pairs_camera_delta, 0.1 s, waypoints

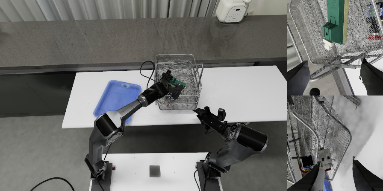R 326 100 962, -42 -40 82, 22 83 52, 36. L 118 -71 885, 24 -22 95, -36 89 29, 65. Camera 956, -2 -56 -83

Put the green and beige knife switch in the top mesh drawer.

done
